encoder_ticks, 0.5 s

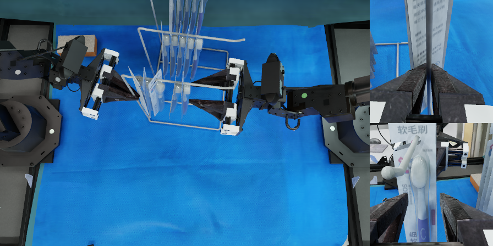R joints -1 -3 46 8 -43 -6, 31 0 235, 12 99 -1, 99 -12 -1, 32. L joints 34 -20 63 73 -50 -49, 45 135 179, -25 -93 -26, -97 26 2, 2. Camera -162 28 768, 24 -1 -97, 0 -100 1
2034,2011,2568,2138,1561,1985,32,2435,1819,2759,2875,1478,1494,2

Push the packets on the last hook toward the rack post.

2059,1873,2749,2163,1516,1972,33,2435,1818,2759,2878,1480,1490,16
